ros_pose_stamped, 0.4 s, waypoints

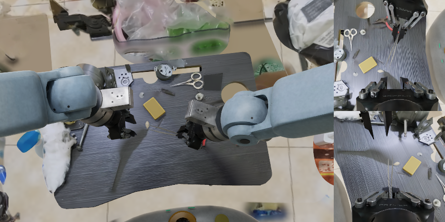R 354 -24 93, 16 39 -91, 93 -37 0, 7. L 370 85 141, -2 -32 -95, -100 6 0, 28. Camera 117 35 1126, 28 -3 -96, -12 -99 0
right_pose: {position: {x: 0.3541, y: -0.0237, z: 0.0928}, orientation: {x: -0.807, y: -0.550, z: -0.179, w: 0.121}}
right_gripper: {position: 0.0074}
left_pose: {position: {x: 0.3704, y: 0.0851, z: 0.1414}, orientation: {x: 0.678, y: -0.717, z: 0.111, w: 0.115}}
left_gripper: {position: 0.0280}

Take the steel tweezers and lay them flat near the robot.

right_pose: {position: {x: 0.3538, y: -0.0239, z: 0.0926}, orientation: {x: -0.807, y: -0.550, z: -0.180, w: 0.121}}
right_gripper: {position: 0.0000}
left_pose: {position: {x: 0.3814, y: 0.0444, z: 0.1244}, orientation: {x: 0.552, y: -0.805, z: 0.125, w: 0.178}}
left_gripper: {position: 0.0276}
